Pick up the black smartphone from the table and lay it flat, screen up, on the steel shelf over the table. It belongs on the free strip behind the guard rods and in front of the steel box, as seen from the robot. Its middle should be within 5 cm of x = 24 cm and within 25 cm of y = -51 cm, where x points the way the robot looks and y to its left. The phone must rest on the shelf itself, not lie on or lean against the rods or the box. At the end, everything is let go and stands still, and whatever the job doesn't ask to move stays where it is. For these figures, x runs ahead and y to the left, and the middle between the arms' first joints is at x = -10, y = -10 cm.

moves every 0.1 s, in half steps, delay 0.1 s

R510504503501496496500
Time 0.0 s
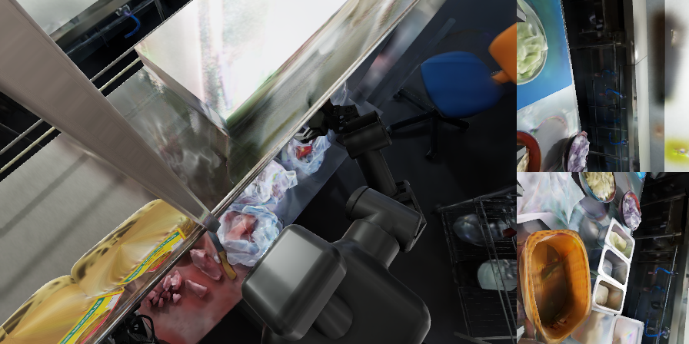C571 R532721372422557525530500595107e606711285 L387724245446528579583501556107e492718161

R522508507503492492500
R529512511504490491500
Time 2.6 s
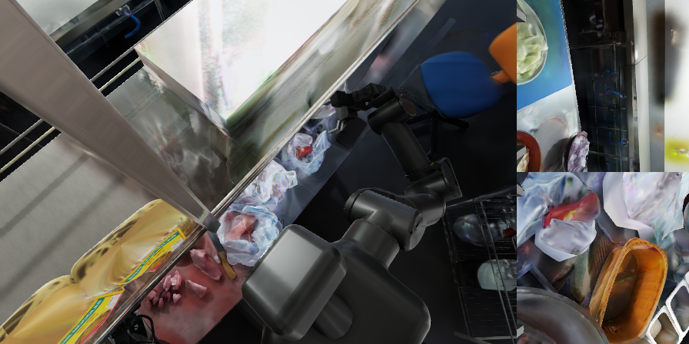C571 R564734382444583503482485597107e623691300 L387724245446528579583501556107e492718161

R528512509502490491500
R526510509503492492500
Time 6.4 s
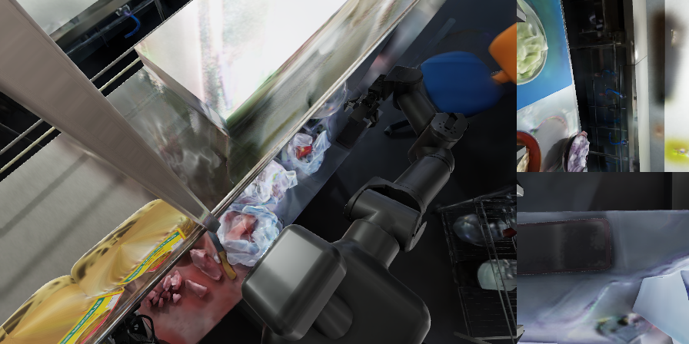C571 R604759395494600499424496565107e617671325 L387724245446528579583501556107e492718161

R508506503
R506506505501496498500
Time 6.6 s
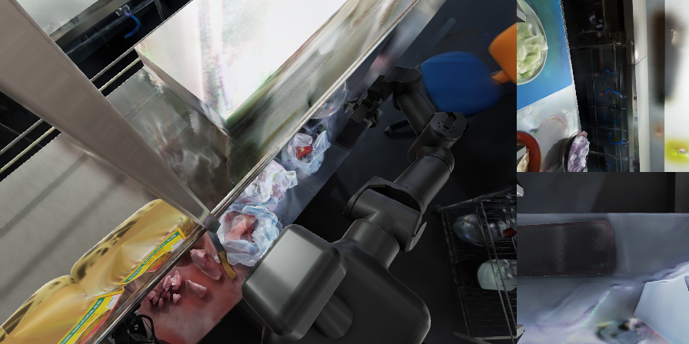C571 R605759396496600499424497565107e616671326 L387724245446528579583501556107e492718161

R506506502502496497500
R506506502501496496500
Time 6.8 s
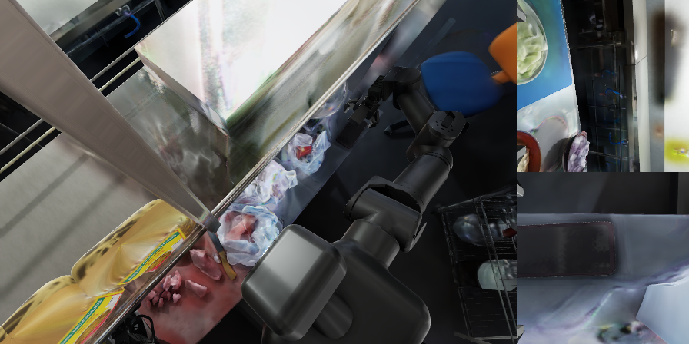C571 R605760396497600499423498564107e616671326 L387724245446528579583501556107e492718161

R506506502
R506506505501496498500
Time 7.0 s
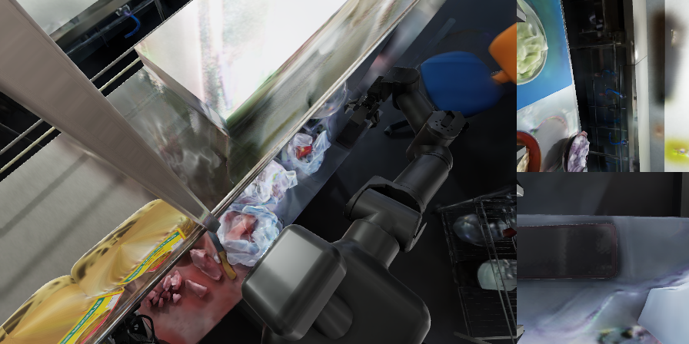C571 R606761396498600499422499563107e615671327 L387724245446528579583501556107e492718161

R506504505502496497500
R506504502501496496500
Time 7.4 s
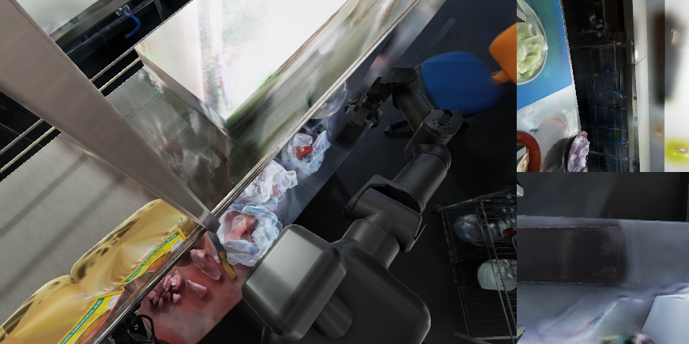C571 R607762396500600500420500560107e614671328 L387724245446528579583501556107e492718161

R499500502
hold
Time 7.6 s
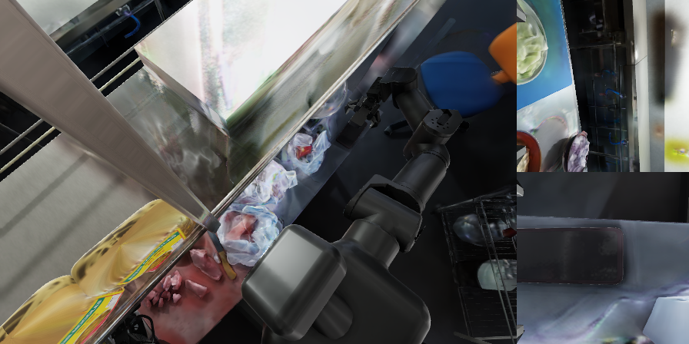C571 R607762396500600500420500560107e614671328 L387724245446528579583501556107e492718161

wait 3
R500510497
R499522492
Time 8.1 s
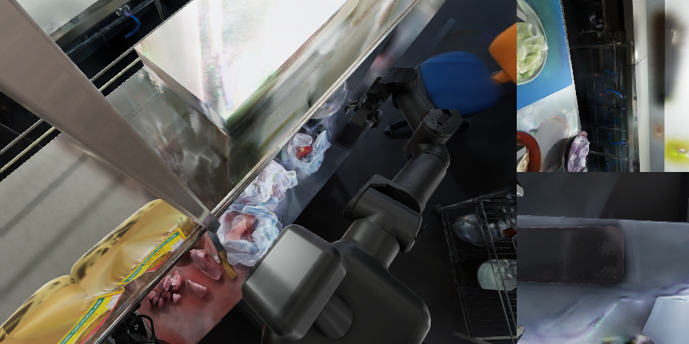C571 R607763397500600500420500560107e614672328 L387724245446528579583501556107e492718161

R498528486
R496522489
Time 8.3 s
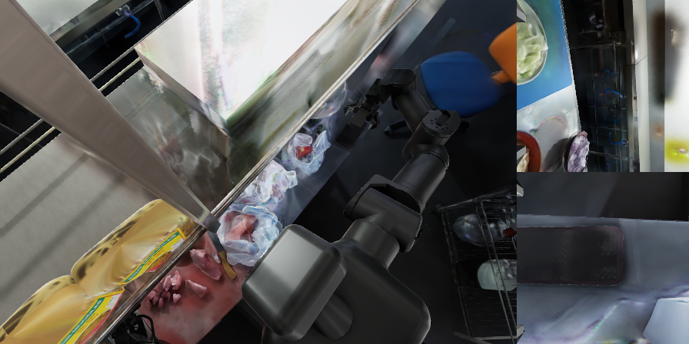C571 R607765396500600500420500561107e614673327 L387724245446528579583501556107e492718161

R497520490500502500492
R497522490500502500492
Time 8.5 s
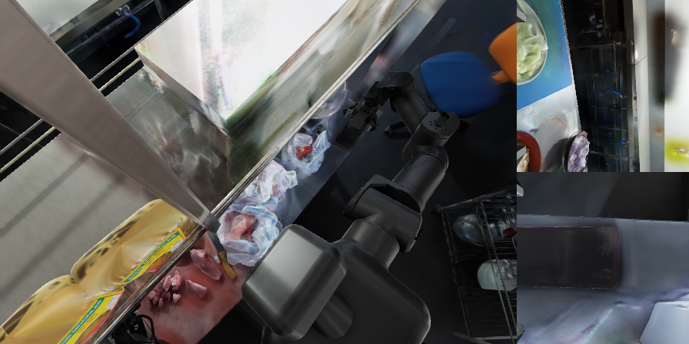C571 R607767395500600501421500561105e614674327 L387724245446528579583501556107e492718161

R497524488500500500494
R497520490
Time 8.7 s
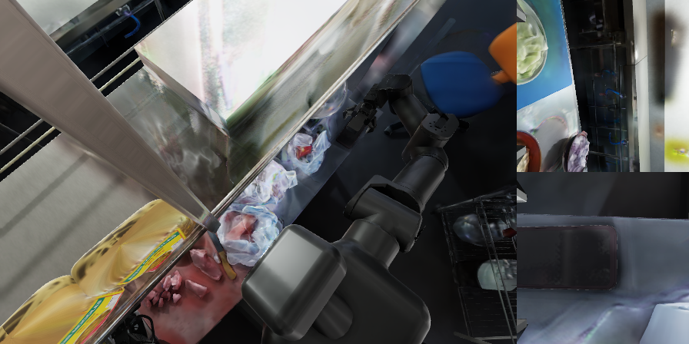C571 R607769394500600501421500561099e614674326 L387724245446528579583501556107e492718161

R497518490
R499518492498502499500
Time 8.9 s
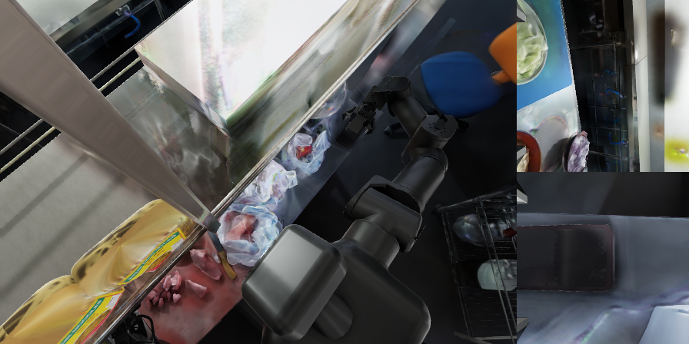C571 R607771393500600501421500561099e614675326 L387724245446528579583501556107e492718161

R498512493
R498510496499500502495
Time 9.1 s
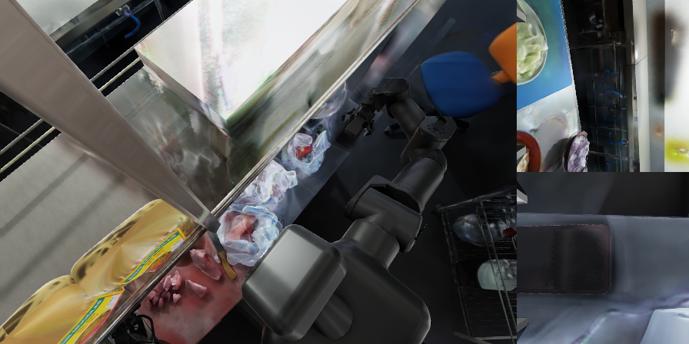C571 R606772393500600500421500562099e614676326 L387724245446528579583501556107e492718161

R498512499499500502495
R500514497
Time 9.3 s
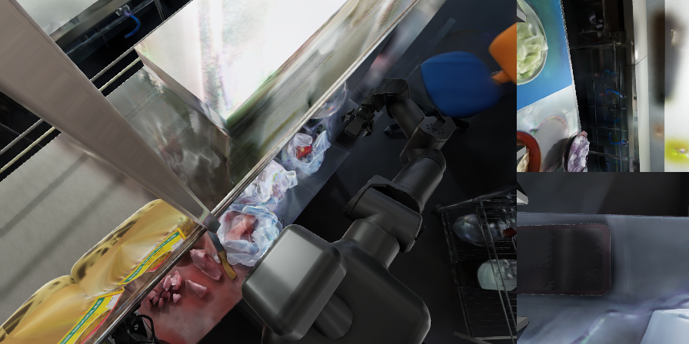C571 R607773392500600500421500562095e613677326 L387724245446528579583501556107e492718161

R497512498
R498510496
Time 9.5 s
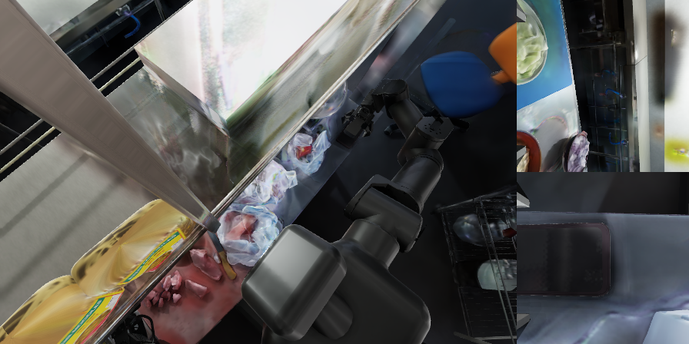C571 R606774392500600500421500562095e612677326 L387724245446528579583501556107e492718161

R500510497
R500512497
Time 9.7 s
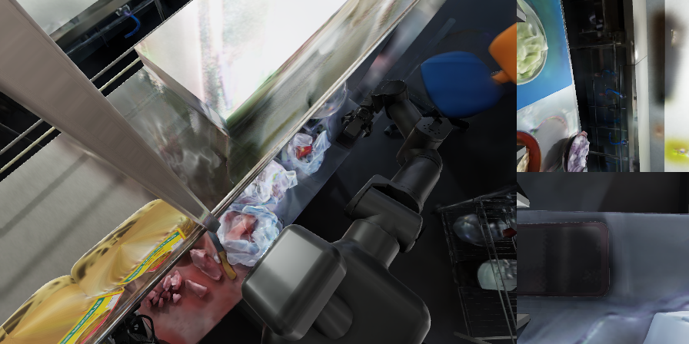C571 R606775392500600500421500562095e612678326 L387724245446528579583501556107e492718161

R497512498
R497512498
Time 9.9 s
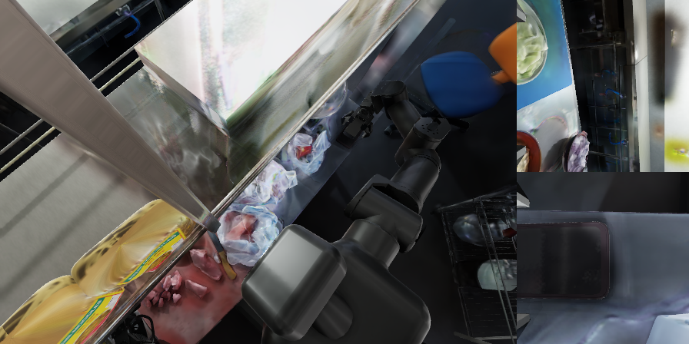C571 R606776392500600500421500562094e611678327 L387724245446528579583501556107e492718161

R500508497
R500508497
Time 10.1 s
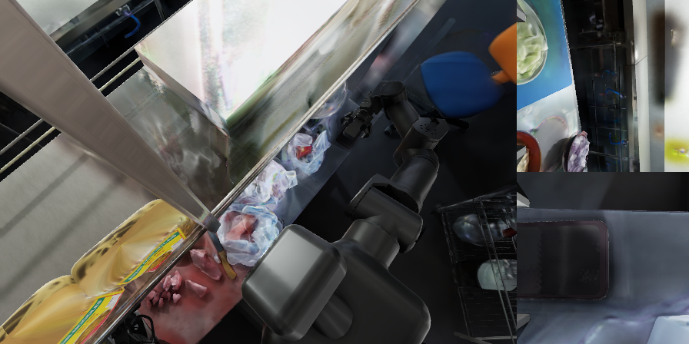C571 R606777392500600500421500562095e610679327 L387724245446528579583501556107e492718161

R498510499
R497512498
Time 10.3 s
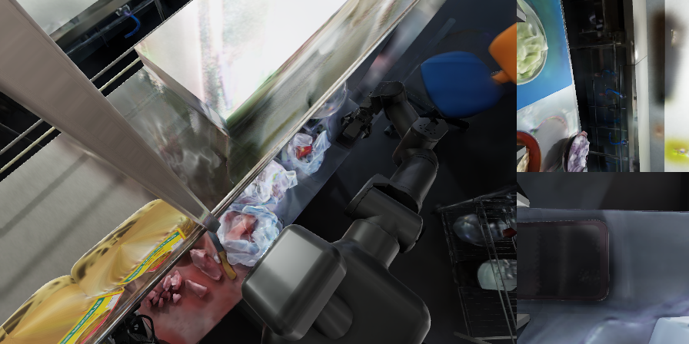C571 R606778392500600500421500562094e610679327 L387724245446528579583501556107e492718161

R497510498
R500506497500500500460
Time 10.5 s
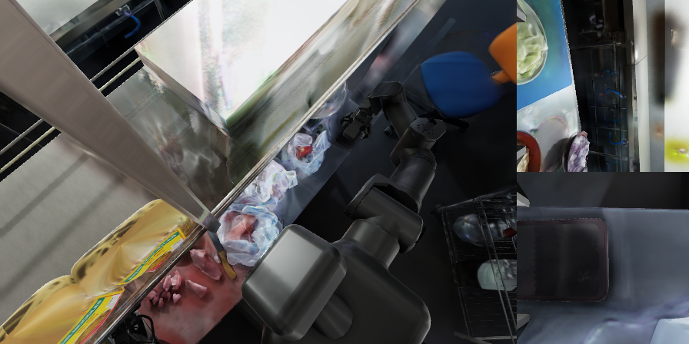C571 R606779392500600500421500562094e609680327 L387724245446528579583501556107e492718161

R498502499500500500460
R498502499500500500460
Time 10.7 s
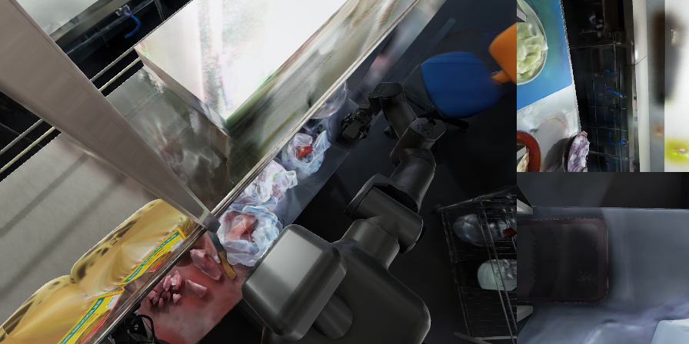C571 R606779392500600500421500562075e609680327 L387724245446528579583501556107e492718161

R498502499500500500460
R498500499500500500460
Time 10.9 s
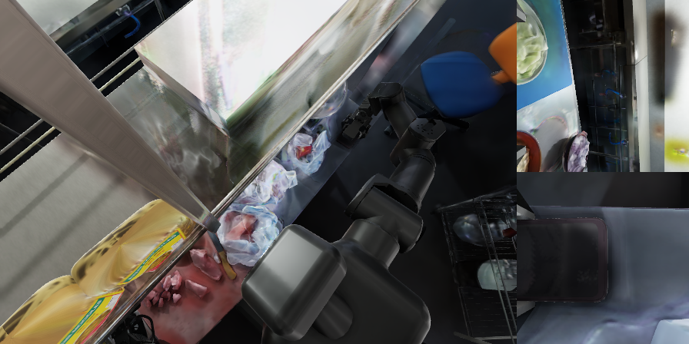C571 R606779392500600500421500562075e609680327 L387724245446528579583501556107e492718161

R498500499500500500460
hold
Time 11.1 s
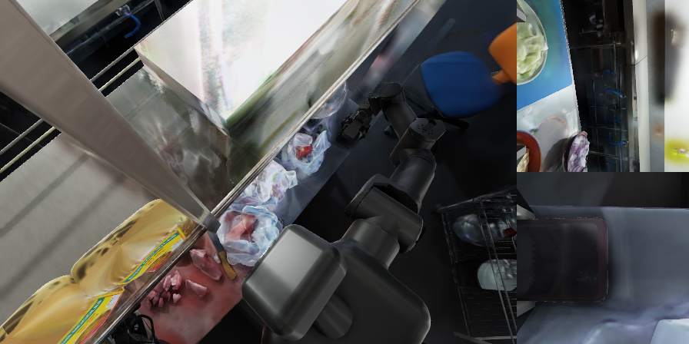C571 R606779392500600500421500562075e609680327 L387724245446528579583501556107e492718161

hold
hold
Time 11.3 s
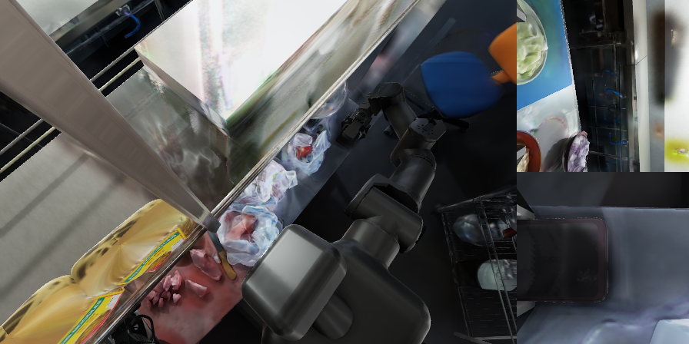C571 R606779392500600500421500562075e609680327 L387724245446528579583501556107e492718161

hold
R500488500
R501476498
R503468502
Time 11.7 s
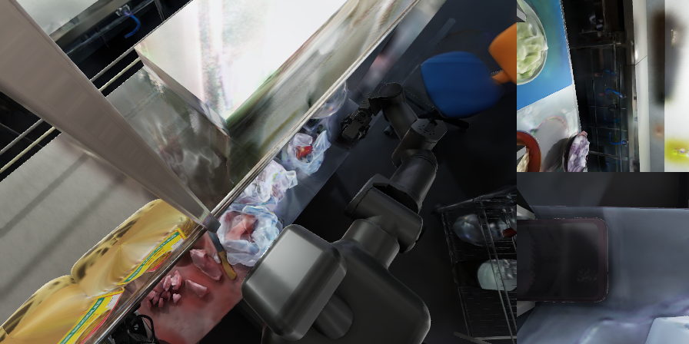C571 R605777392500600500422500562075e611679326 L387724245446528579583501556107e492718161

R506468502
R504470501
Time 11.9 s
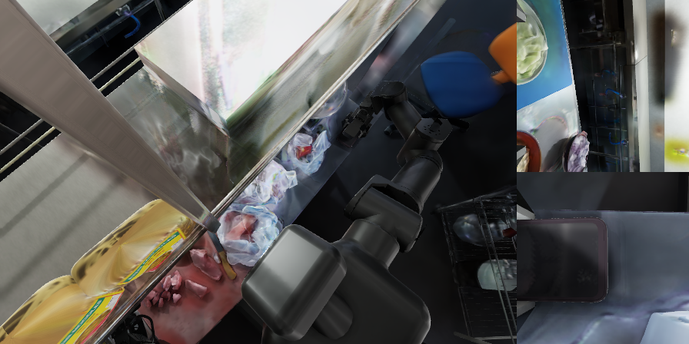C571 R605774392500600500422500562075e614677325 L387724245446528579583501556107e492718161

R504470501
R504468501
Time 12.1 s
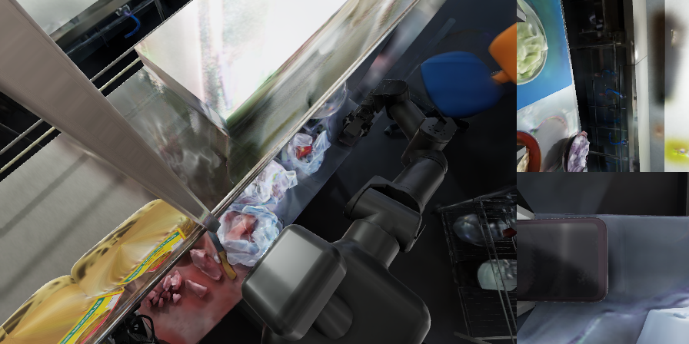C571 R606771391500600500422500562075e616675324 L387724245446528579583501556107e492718161

R503468502
R503468502
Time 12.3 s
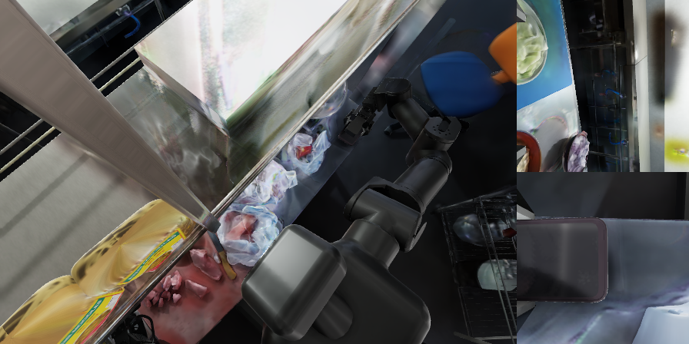C571 R606768391500600500422500562075e618674324 L387724245446528579583501556107e492718161

R502468501
R502470501
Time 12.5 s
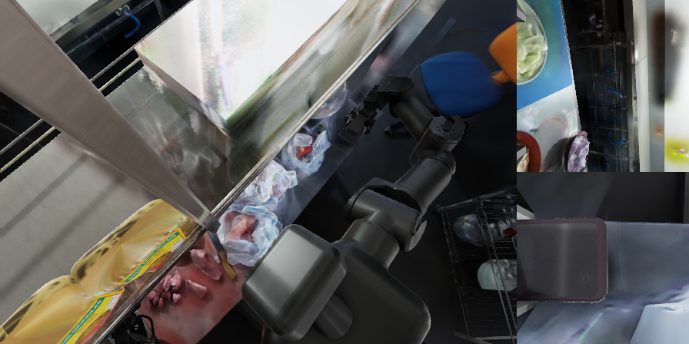C571 R606766391500600500422500562075e619673323 L387724245446528579583501556107e492718161

R502470501
R502470501
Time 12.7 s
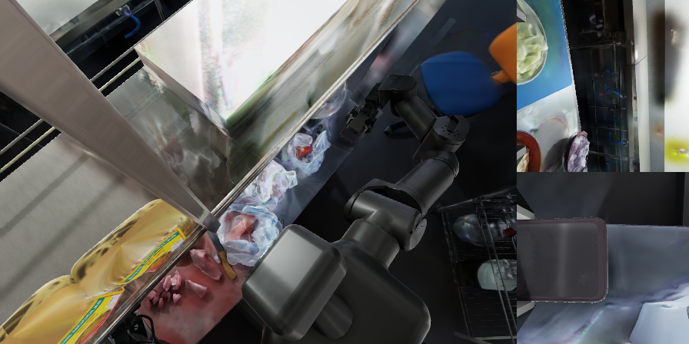C571 R606762391500600500421500562075e621671322 L387724245446528579583501556107e492718161

R502470501
R500470500
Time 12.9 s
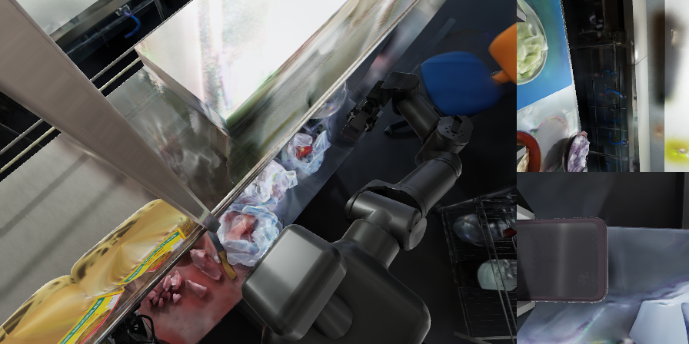C571 R606759391500600500421500562075e622670321 L387724245446528579583501556107e492718161

R500470500
R500470500
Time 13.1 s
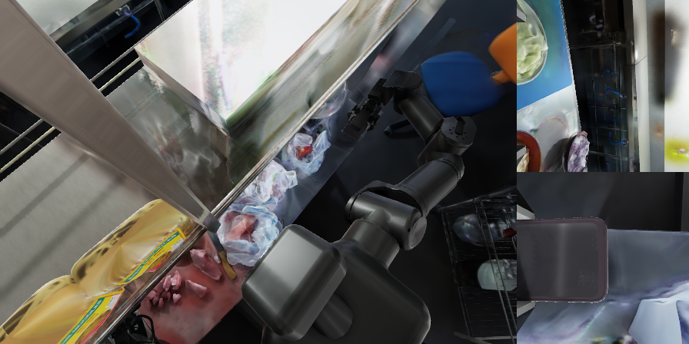C571 R606756391500600500421500562075e623670320 L387724245446528579583501556107e492718161

R500470500
R497470500
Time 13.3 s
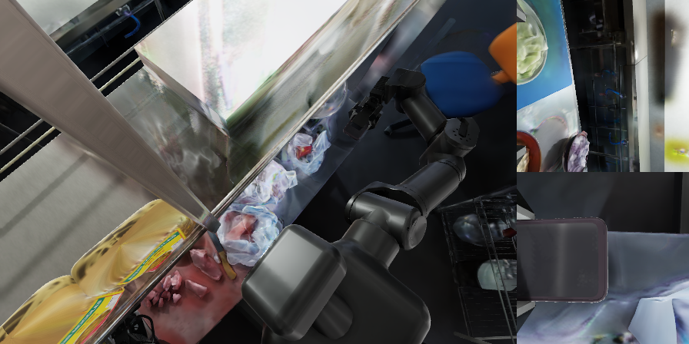C571 R607753391501600500422500562075e624669319 L387724245446528579583501556107e492718161

R497470500
R497470500
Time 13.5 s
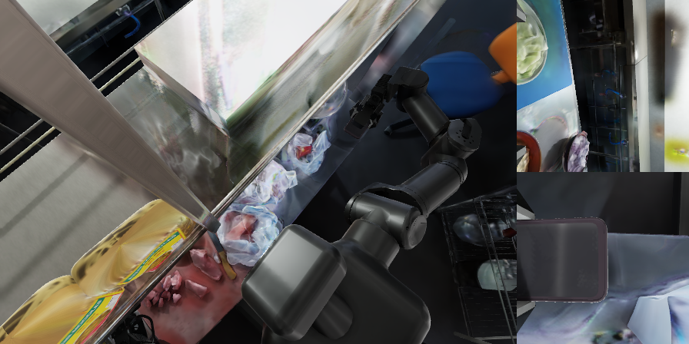C571 R607751391501600500422501562075e625669318 L387724245446528579583501556107e492718161

R498470499
R498470499
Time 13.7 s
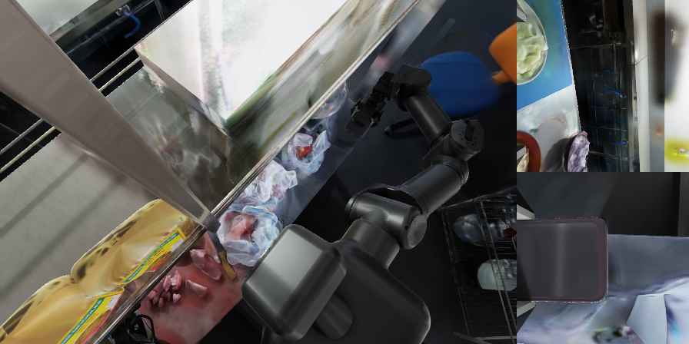C571 R607748390501600500422501562075e626669317 L387724245446528579583501556107e492718161

R497470500
R497468500
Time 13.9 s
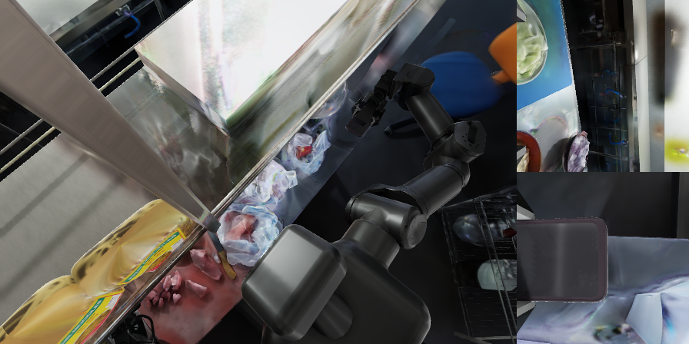C571 R607745390501600500422501562075e626669316 L387724245446528579583501556107e492718161

R498468499
R498470499
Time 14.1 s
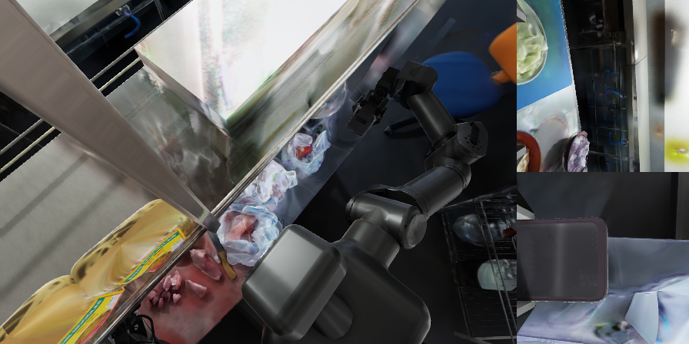C571 R607741390500600500422501562075e627669315 L387724245446528579583501556107e492718161

R497470500503500502490
R497470500
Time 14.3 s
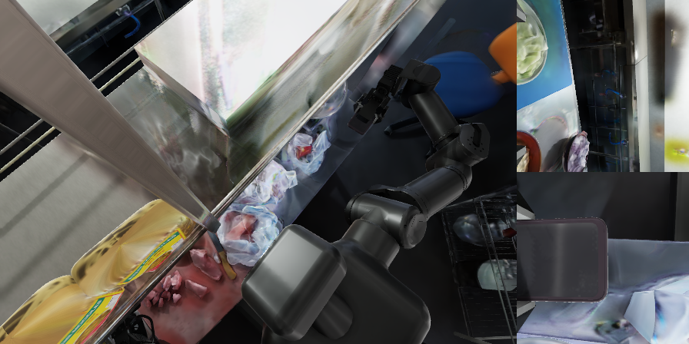C571 R606739390500600500421500562075e628669314 L387724245446528579583501556107e492718161

R497470498
R496470499
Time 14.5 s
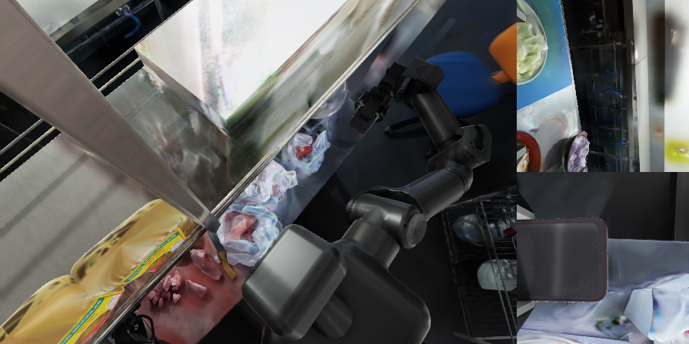C571 R606736389500600501422499562075e628669313 L387724245446528579583501556107e492718161

R497470500
R498470499
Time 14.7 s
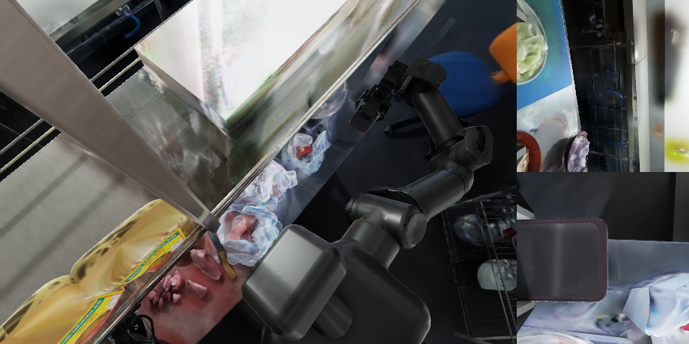C571 R606733389500600501422499562075e629669313 L387724245446528579583501556107e492718161

R497468498500500503490
R496470499e511478496
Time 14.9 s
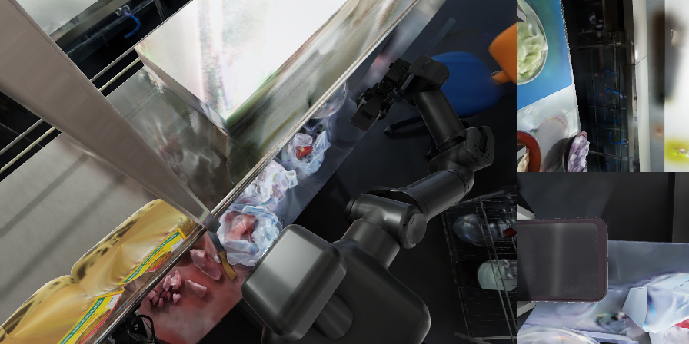C571 R606730388499600500422499562075e629668312 L387724245446528579583501556107e492718161

R496470499e512474494
R500470497503500500490
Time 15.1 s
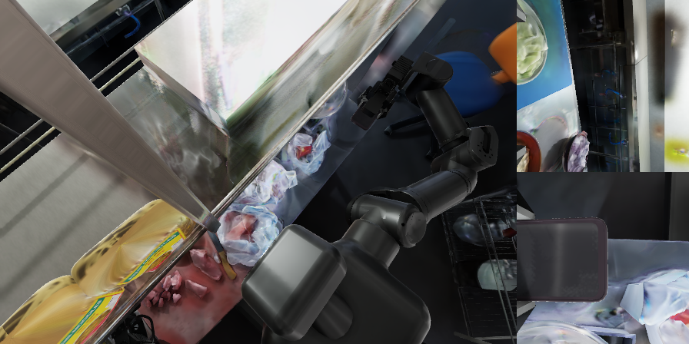C571 R606727388498600501422498562075e630666312 L387724245446528579583501556107e492718161

R497470498
R498470496
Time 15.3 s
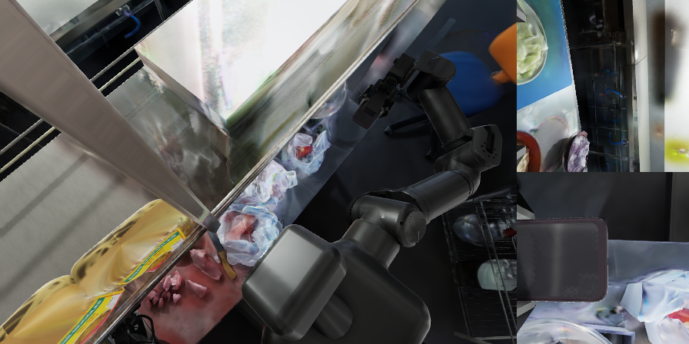C571 R606724388498600502422498563075e631665311 L387724245446528579583501556107e492718161

R497470498e509476494
R496470499e511470496
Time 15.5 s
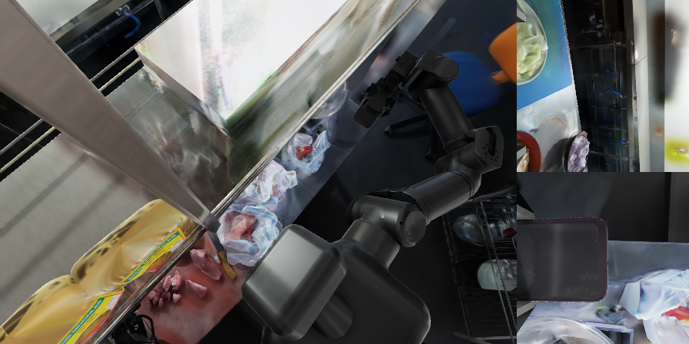C571 R605721387497600502422496563075e632664310 L387724245446528579583501556107e492718161

R498470496503498500490
R495470496
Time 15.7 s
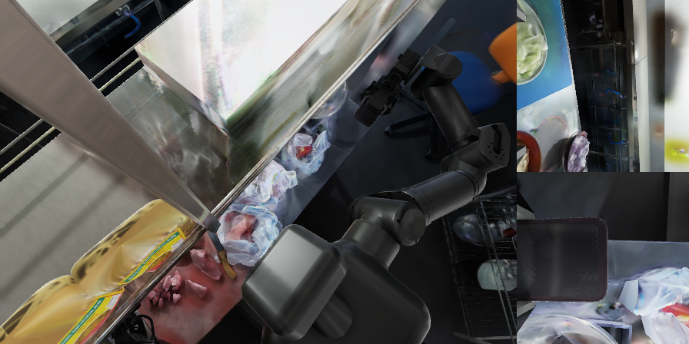C571 R605718387497600503422496562075e633662310 L387724245446528579583501556107e492718161

R495470496
R495470496500500503490e508474496
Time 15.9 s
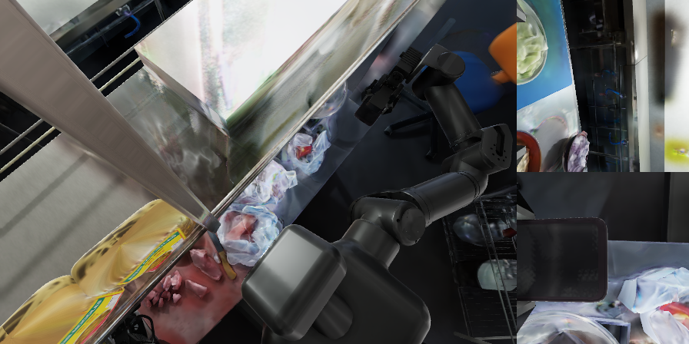C571 R605715386497600503422496562075e633661309 L387724245446528579583501556107e492718161

R495470496e510468493
R499472494501500498490
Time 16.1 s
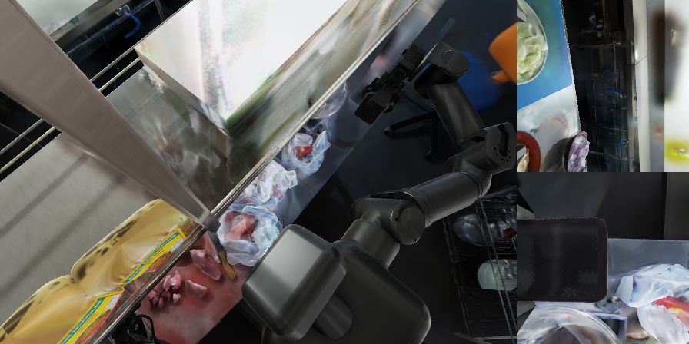C571 R604712386495600503422495563075e634659309 L387724245446528579583501556107e492718161

R495470496
R495470496503500502490
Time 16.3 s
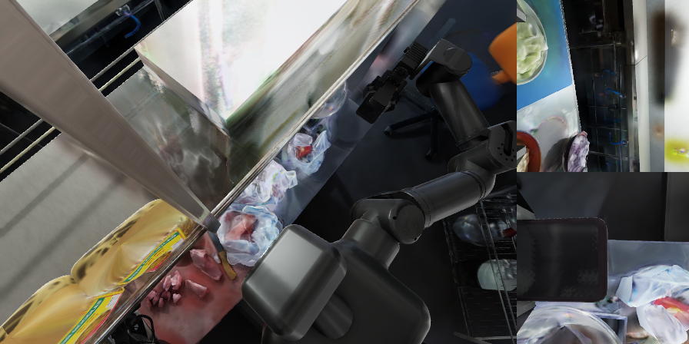C571 R604709385496600503422495563075e635658308 L387724245446528579583501556107e492718161

R494470498e509472492
R495470496503500502490e509464492
